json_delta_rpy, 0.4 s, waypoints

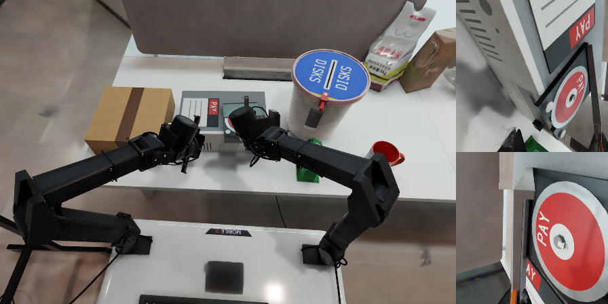R 375 -31 201, 86 11 -50, -49 -6 -87, 4. L 286 98 179, 67 -28 -69, 64 -27 72, 0. Camera -186 -9 864, 54 3 -84, 6 -100 1

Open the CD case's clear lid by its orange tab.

{"right": {"position": {"x": -16.7, "y": -2.8, "z": 1.4}, "rotation": {"roll": 0.3, "pitch": -0.4, "yaw": -0.5}, "grip": 0.00}, "left": {"position": {"x": 0.2, "y": 0.1, "z": -0.1}, "rotation": {"roll": 0.0, "pitch": 0.0, "yaw": -0.1}}}
